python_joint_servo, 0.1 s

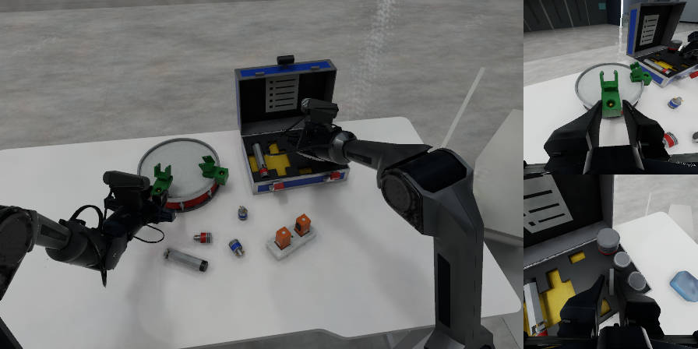R joints 23 122 -85 -55 38 85, 512 -203 87, 62 -27 -74, -40 -92 -1, 16. L joints -17 103 -29 4 -46 -1, 390 181 99, 86 -29 -42, -32 -95 0, 32. Camera -107 13 723, 65 -8 -76, -10 -99 2
right.servo_j([0.397, 2.123, -1.477, -0.953, 0.669, 1.487])
right.gripper.move(0.016)
left.servo_j([-0.303, 1.797, -0.509, 0.075, -0.796, -0.024])
left.gripper.move(0.032)

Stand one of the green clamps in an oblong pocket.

right.servo_j([0.402, 2.112, -1.464, -0.960, 0.669, 1.495])
left.servo_j([-0.291, 1.795, -0.511, 0.124, -0.802, -0.032])
left.gripper.move(0.000)
